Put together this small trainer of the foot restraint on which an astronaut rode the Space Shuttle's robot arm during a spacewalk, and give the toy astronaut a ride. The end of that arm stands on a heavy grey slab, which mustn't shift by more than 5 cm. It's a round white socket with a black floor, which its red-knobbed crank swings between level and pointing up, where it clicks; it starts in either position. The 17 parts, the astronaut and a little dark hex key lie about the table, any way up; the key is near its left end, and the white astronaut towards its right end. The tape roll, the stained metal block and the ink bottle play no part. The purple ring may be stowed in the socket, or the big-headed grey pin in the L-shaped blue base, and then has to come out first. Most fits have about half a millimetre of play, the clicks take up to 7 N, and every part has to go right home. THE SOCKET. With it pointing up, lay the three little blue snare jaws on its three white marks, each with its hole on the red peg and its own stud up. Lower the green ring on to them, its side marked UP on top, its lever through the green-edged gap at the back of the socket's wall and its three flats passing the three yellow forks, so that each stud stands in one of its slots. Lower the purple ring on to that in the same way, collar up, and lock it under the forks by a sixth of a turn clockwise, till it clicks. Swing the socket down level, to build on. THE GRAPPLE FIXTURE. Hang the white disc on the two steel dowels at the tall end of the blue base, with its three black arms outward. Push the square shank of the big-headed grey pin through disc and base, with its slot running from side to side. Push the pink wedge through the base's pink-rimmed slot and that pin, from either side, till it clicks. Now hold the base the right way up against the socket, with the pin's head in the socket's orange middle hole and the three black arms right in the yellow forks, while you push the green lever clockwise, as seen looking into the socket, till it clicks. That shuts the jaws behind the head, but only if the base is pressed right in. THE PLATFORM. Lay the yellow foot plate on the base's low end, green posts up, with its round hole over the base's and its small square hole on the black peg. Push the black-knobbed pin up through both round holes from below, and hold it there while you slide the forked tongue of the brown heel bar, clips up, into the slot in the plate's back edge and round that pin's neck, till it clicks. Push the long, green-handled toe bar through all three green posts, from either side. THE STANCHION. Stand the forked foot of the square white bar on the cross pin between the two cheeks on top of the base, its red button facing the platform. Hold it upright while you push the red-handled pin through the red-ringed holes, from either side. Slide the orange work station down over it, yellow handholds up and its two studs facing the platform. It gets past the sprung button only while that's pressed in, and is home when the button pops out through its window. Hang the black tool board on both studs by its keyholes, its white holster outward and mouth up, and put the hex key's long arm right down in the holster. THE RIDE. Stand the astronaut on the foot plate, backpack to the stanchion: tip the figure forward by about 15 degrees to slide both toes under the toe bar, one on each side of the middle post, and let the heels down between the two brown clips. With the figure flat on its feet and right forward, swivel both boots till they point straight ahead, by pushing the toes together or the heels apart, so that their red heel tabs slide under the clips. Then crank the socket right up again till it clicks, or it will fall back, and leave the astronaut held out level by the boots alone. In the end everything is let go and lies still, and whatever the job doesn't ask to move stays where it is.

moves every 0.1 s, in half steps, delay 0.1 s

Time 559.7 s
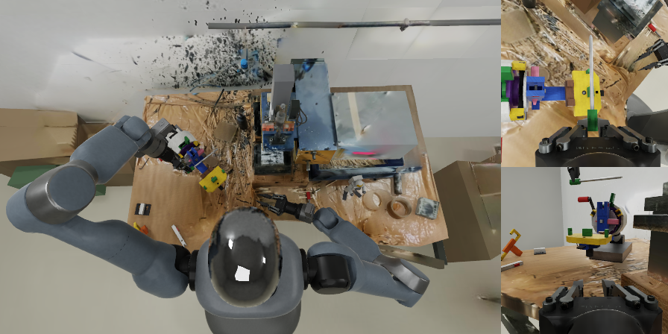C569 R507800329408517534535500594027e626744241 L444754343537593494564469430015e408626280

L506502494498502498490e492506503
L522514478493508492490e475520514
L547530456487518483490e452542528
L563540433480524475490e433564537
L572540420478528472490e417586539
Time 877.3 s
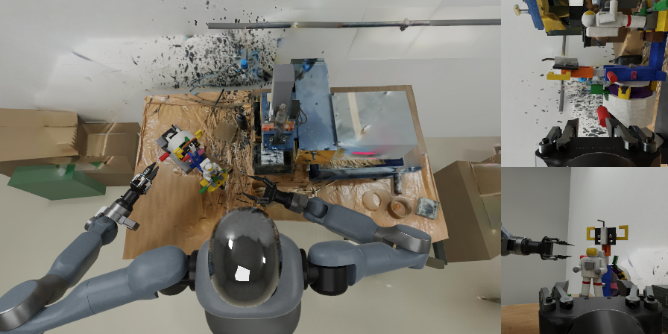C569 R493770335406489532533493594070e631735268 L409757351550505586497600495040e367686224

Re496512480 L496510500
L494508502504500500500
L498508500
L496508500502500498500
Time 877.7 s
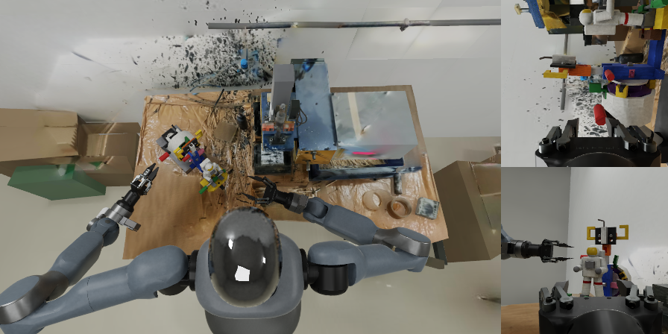C569 R493770335406489532533494594070e631736266 L408759351550503587498600497040e366688227

L496506500
Re497510482 L496508500502500498500
Re496512480 L496508500504498500500
L496510500
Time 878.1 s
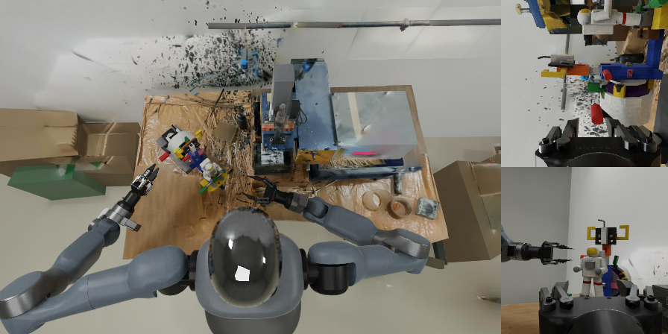C569 R493770335406489532533493594070e630737265 L408761351550501587500600499040e365689230

L496508498502500498500
L496508500
L496510500
Re497510482 L496506500502500500500
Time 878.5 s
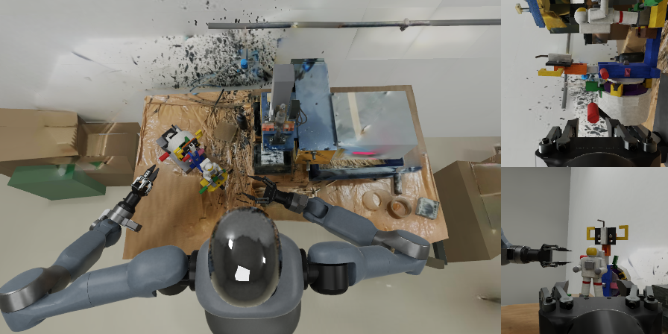C569 R493770335406489532533493594070e630738264 L407762351550500587500600500040e364690232

Re497510484 L496502498
hold
hold
hold
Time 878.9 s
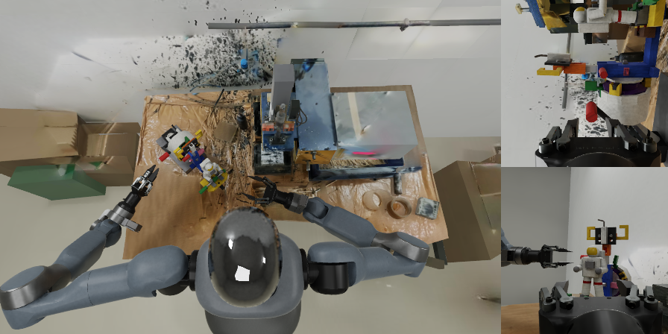C569 R493770335406489532533493594070e630739262 L407763351550499587501600500040e364690233

hold
hold
hold
hold
hold
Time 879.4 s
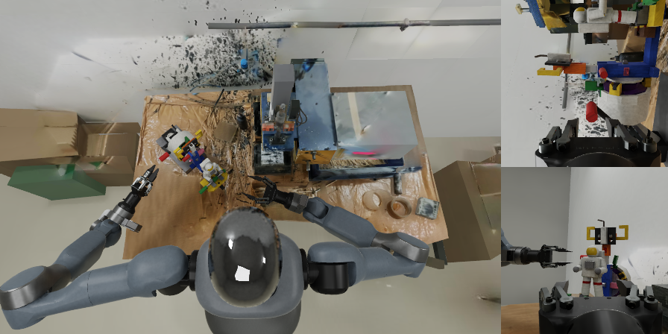C569 R493770335406489532533493594070e630739262 L407763351550499587501600501040e364690233

L505500508
L509500515
L512500519
L512496519
L512494519
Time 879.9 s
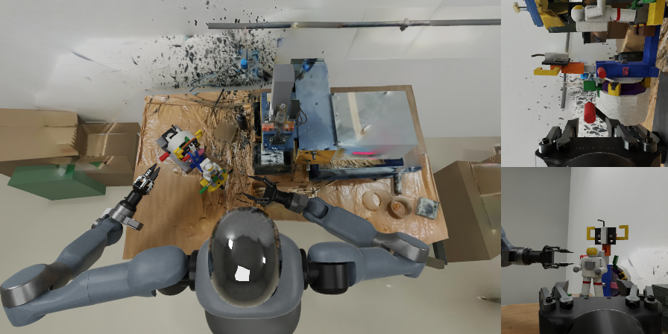C569 R493770335406489532533493594070e630739262 L408764353550500587500600500040e364691234

L511494517
L511494515
L509496513500502500500
L507494513
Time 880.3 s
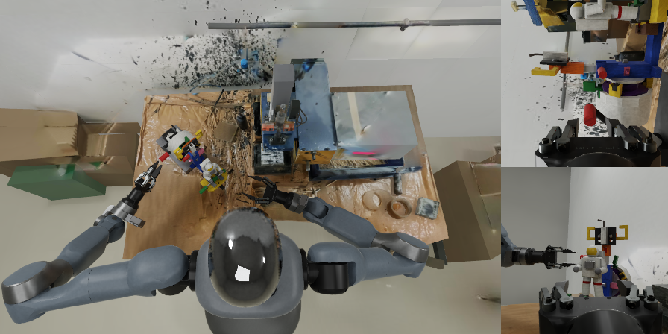C569 R493770335406489532533493594070e630739262 L410764356550500587500600500040e363692236

L507494512
L507496512
L507496512
L507494513
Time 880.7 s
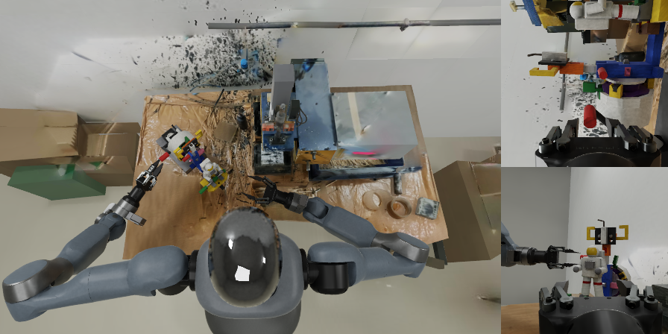C569 R493770335406489532533493594070e630739262 L411763357550500586500600500040e363692237

L507494513
L507494512
L507496512
L507496512
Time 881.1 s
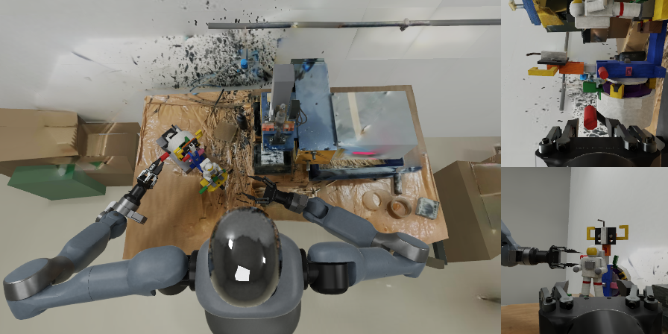C569 R493770335406489532533493594070e630739262 L411763359550500586500600500040e363693238

L509496513
L507494512
L505494508
L502494504
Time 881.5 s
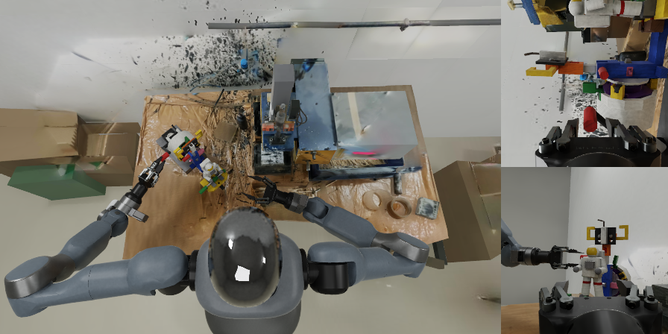C569 R493770335406489532533493594070e630739262 L412763360550500586500600500040e363693239

L502496504
L502496504
L502496504
L502496502
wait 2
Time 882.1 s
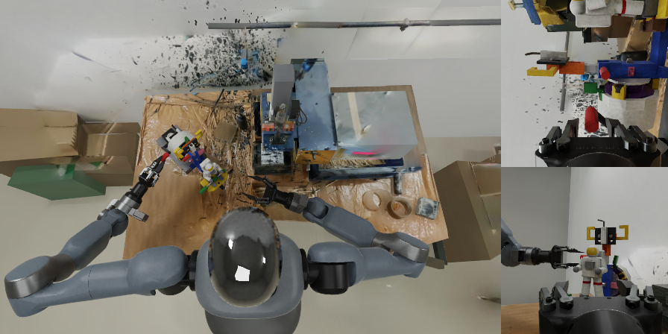C569 R493770335406489532533493594070e630739262 L413763360550500586500600500040e363693239

hold
hold
L500500500498500500466
L500500500498500500466
L498498500500500500476
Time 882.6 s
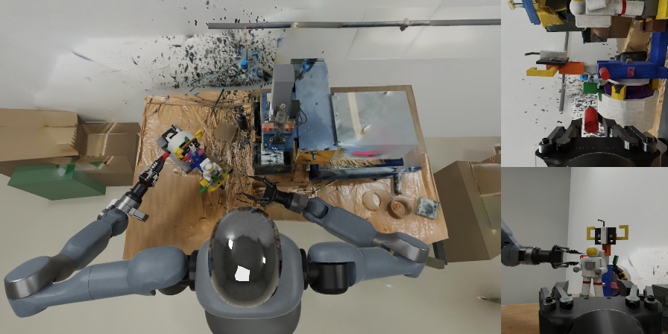C569 R493770335406489532533493594070e630739262 L413763361550500586500600500026e363693239

L500502500500500500487
L500502500500500500487
L500502500500500500487
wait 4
L494496504
L490490507
L483482515
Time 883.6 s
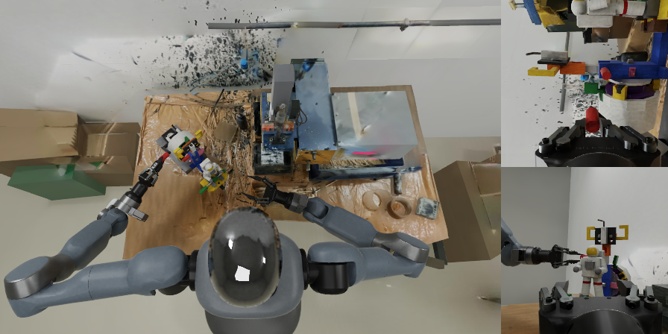C569 R493770335406489532533493594070e630739262 L413763361551500586501600499020e363693238

L476472524
L468468531
L463466535506496502490
L465472535504496502490
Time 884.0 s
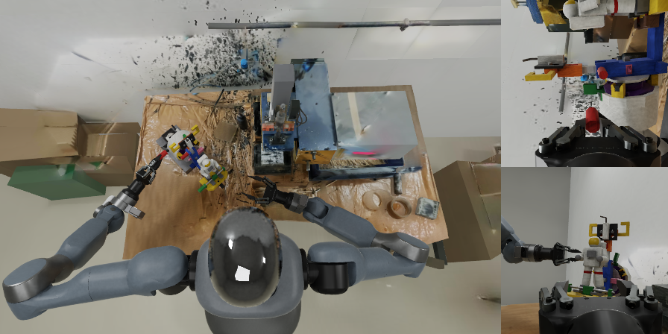C569 R493770335406489532533493594070e630739262 L411760363552501585501600498020e363693237

L468476531
L468480531
L468486531
L466486533
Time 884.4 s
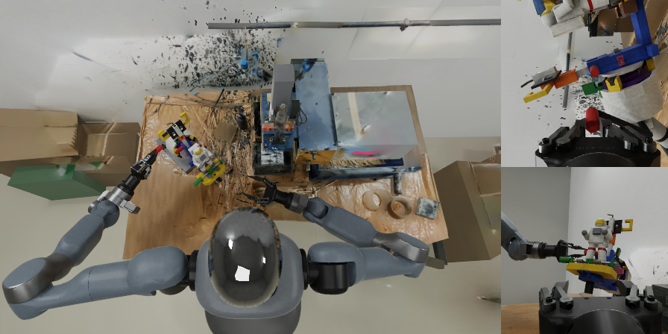C569 R493770335406489532533493594070e630739262 L407757367552500585501600499020e363694237

L466490531
L474492524
L474496524
L472498526
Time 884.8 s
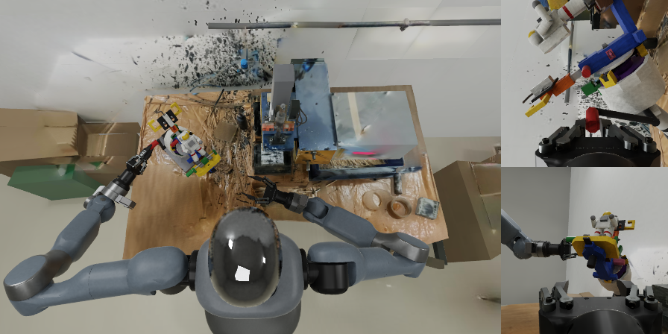C569 R493770335406489532533493594070e630739262 L402755371552500586501600499020e363694239

L470500528
L472502526
L476502522
L478506522
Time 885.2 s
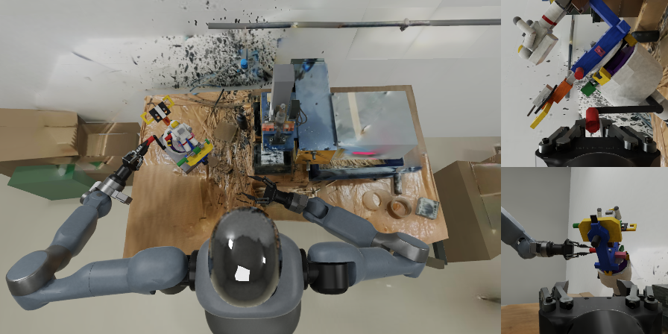C569 R493770335406489532533493594070e630739262 L398755376551500586501600500020e362696243

L476508522
L474510524
L477510520
L479510518
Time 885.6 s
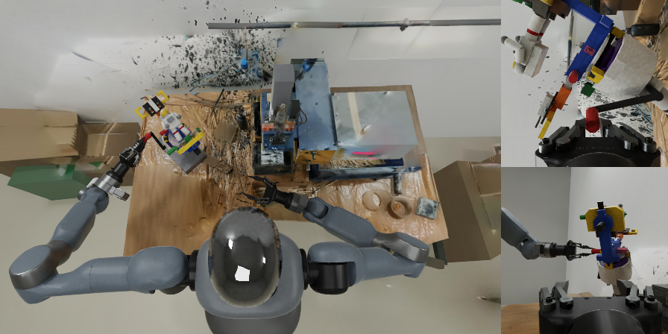C569 R493770335406489532533493594070e630739262 L394756380551500586501600500020e362697247

L483510515
L483510515
L485510513
L487510511
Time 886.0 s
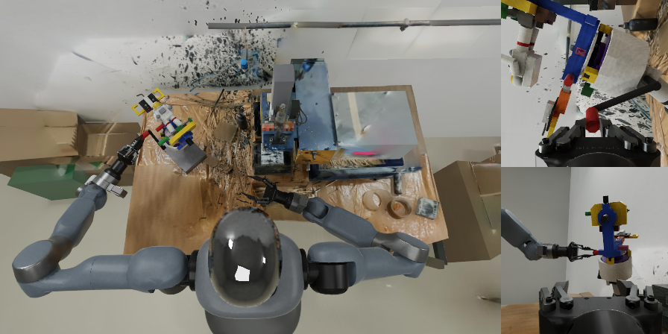C569 R493770335406489532533493594070e630739262 L391757383551500586500600500020e362698249

L489510509
L491508509
L491508509
L492506505
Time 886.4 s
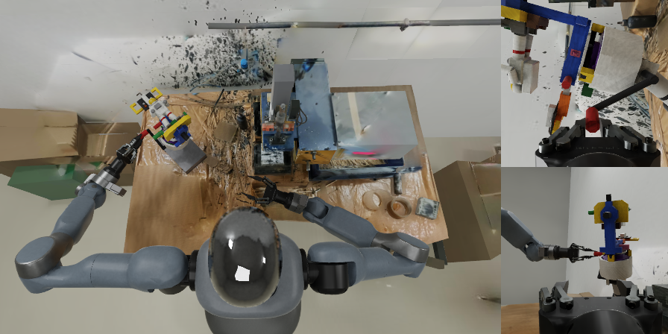C569 R493770335406489532533493594070e630739262 L389758384551500586500600500020e362699252

L494506504
L494506504
L492508507
L492508507
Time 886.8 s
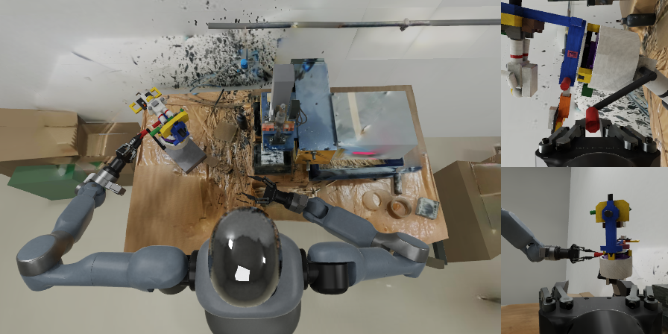C569 R493770335406489532533493594070e630739262 L388759385551500586500600500020e362699254

L492508507
L492508505
L492508505
L494506502
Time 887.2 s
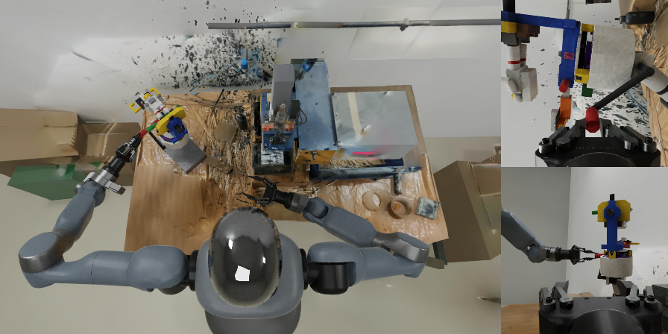C569 R493770335406489532533493594070e630739262 L387760386551500586500600500020e362700255

L494506504
L494508504
L494508504
L496506502
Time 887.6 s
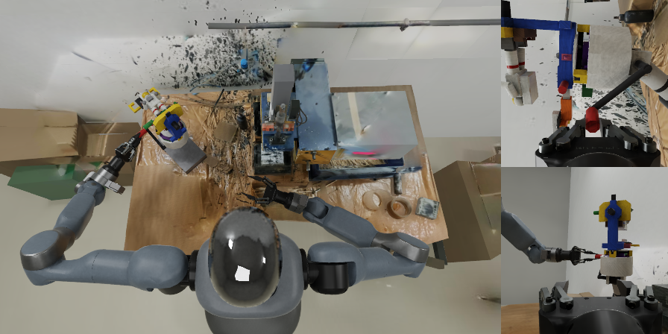C569 R493770335406489532533493594070e630739262 L386761387551500586500600500020e362700257

L498504500
hold
hold
hold
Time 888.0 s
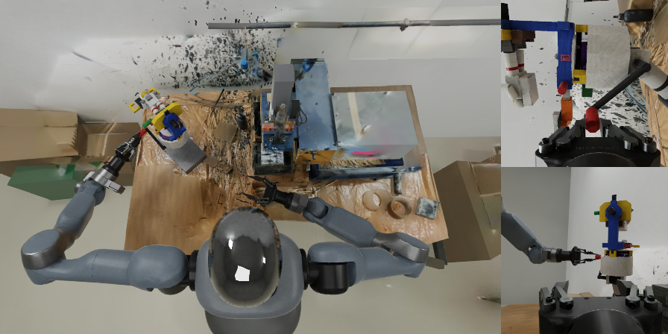C569 R493770335406489532533493594070e630739262 L386761388551500586500600500020e362701257

L496504502
L494506504
L496506502
L496506502
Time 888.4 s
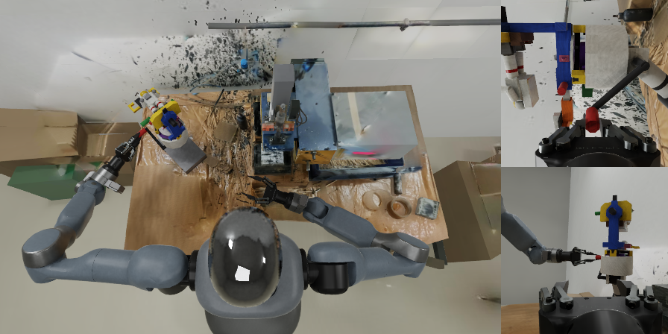C569 R493770335406489532533493594070e630739262 L385762388551500586500600500020e362701258

L496506502
L496504502
L496504502
L496506502
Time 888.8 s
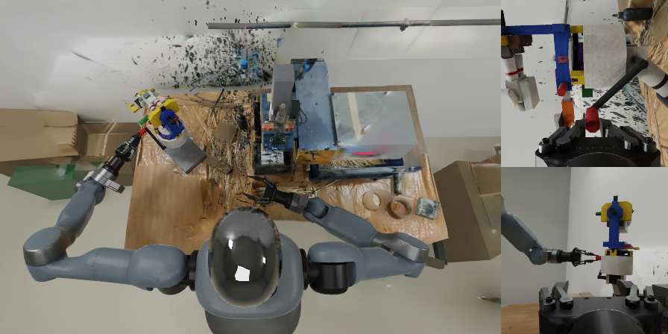C569 R493770335406489532533493594070e630739262 L385763388551500586501600500020e362701259

L494508504
L492510505
L500500500500500500490
hold
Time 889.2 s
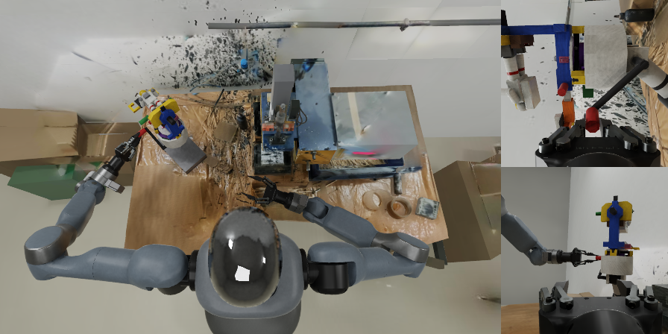C569 R493770335406489532533493594070e630739262 L385763388551499586502600500021e362702260

hold
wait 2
L500500500500500500514
L500500500500500500514
L500500500500500500512
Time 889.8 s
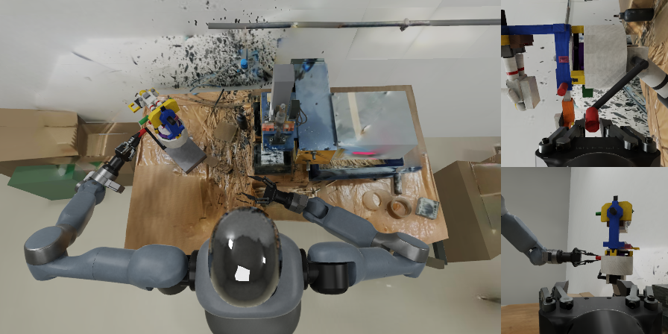C569 R493770335406489532533493594070e630739262 L385763388551499586501600500026e362702259

hold
hold
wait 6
L493500490
L489500483
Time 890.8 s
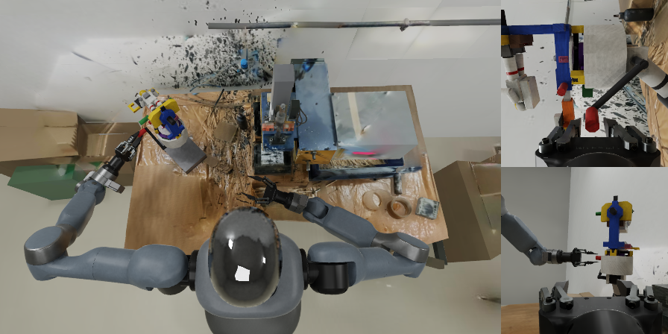C569 R493770335406489532533493594070e630739262 L385762388551499586502600501033e362702259

L486504479
L490506479
L490504481
L493504483
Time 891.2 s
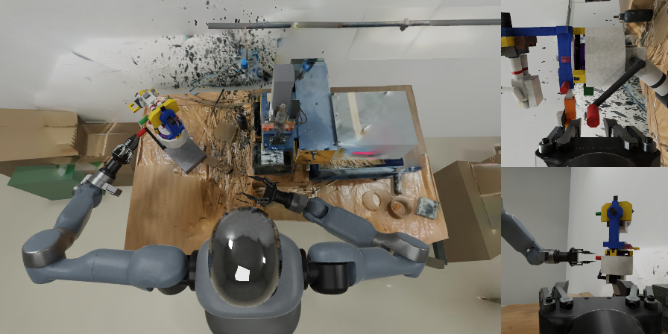C569 R493770335406489532533493594070e630739262 L382762384551499586502600501033e362701257

L495504486
L495504486
L495504486
L495504486
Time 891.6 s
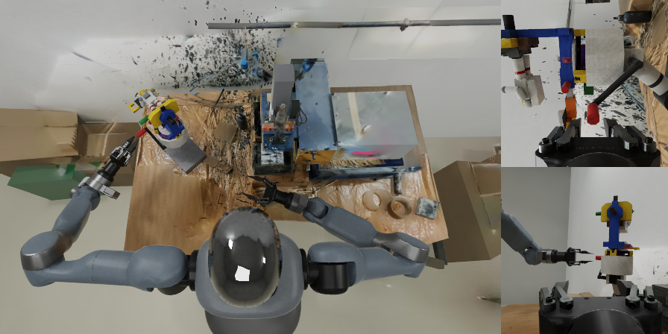C569 R493770335406489532533493594070e630739262 L381762382551499586502600501033e362700255

L497504488
L497504490
L497504490
L495504490
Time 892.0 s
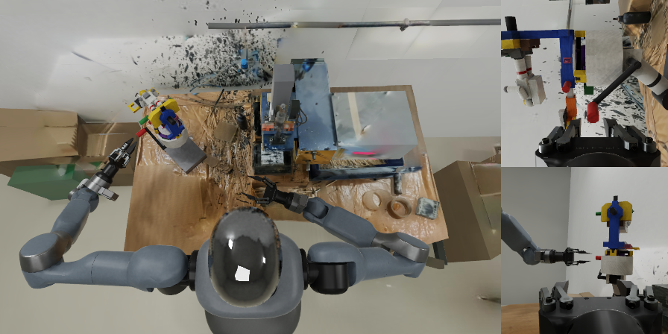C569 R493770335406489532533493594070e630739262 L380762381551499586502600501033e362700254

L495504488
L495504488
L495504488
L497504490
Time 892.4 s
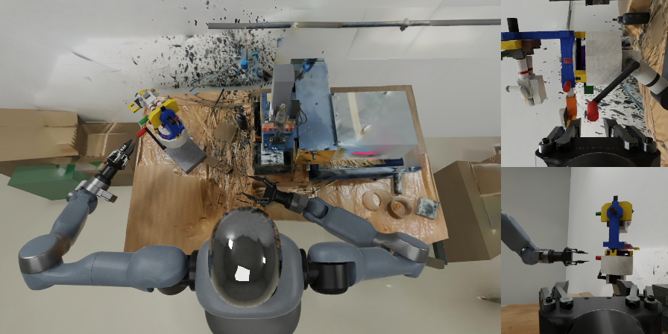C569 R493770335406489532533493594070e630739262 L379762379551499586502600501033e362700254

L497504490
L495504490
L495504490
L498504494
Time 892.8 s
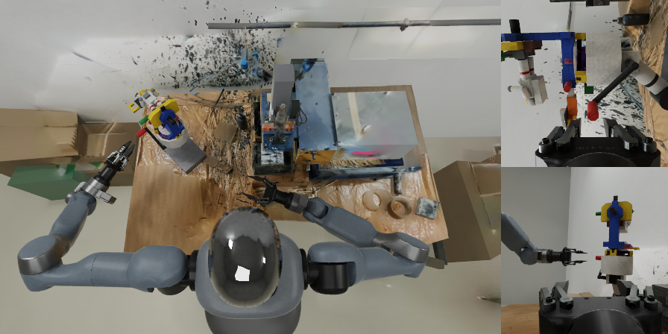C569 R493770335406489532533493594070e630739262 L378762377551499586502600501033e362699253

L498504496
L500504498
L500504498
L500504498
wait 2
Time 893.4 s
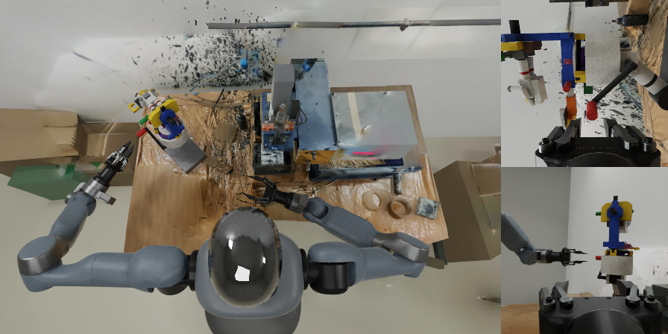C569 R493770335406489532533493594070e630739262 L378763377551499586502600500033e362699253

hold
hold
hold
hold
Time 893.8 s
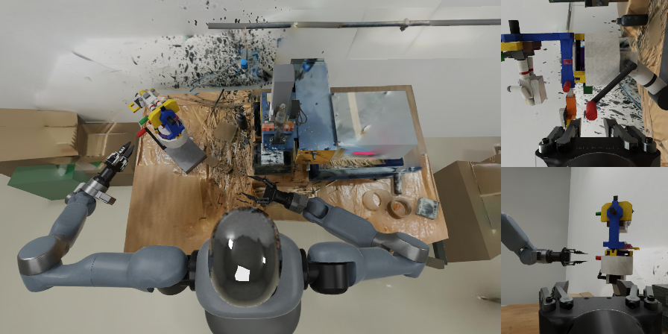C569 R493770335406489532533493594070e630739262 L378763377551499586502600500033e362699253

hold
hold
hold
hold
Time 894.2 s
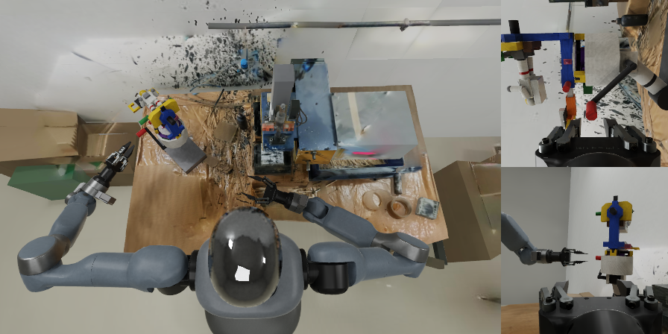C569 R493770335406489532533493594070e630739262 L378763377551499586502600500033e362699253

hold
hold
hold
hold
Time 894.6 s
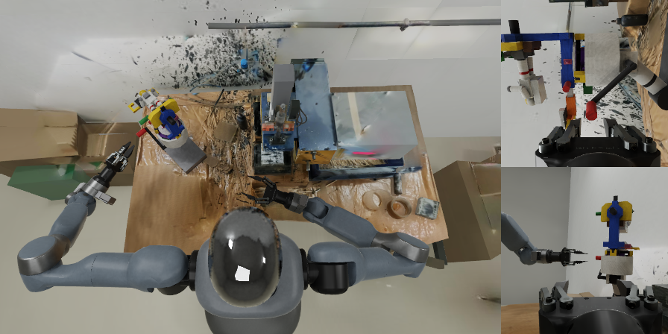C569 R493770335406489532533493594070e630739262 L378763377551499586502600500033e362699253

done
